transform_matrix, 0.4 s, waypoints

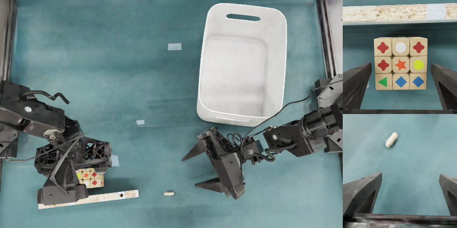R -135 -49 44, -30 82 -49, 88 43 19, 61. L -134 197 68, -38 -2 -92, -7 100 1, 61. Camera -169 -9 810, 22 1 -97, -2 -100 -1
right matrix: -0.364 0.881 -0.301 -0.135 0.375 0.435 0.819 -0.049 0.852 0.185 -0.489 0.044; gripper: 0.061
left matrix: -0.922 -0.074 -0.381 -0.134 -0.072 0.997 -0.020 0.197 0.381 0.008 -0.924 0.068; gripper: 0.061

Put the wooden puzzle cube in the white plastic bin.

right matrix: -0.364 0.881 -0.302 -0.136 0.375 0.435 0.819 -0.049 0.853 0.185 -0.488 0.045
left matrix: -0.921 -0.075 -0.382 -0.134 -0.073 0.997 -0.021 0.196 0.382 0.009 -0.924 0.038
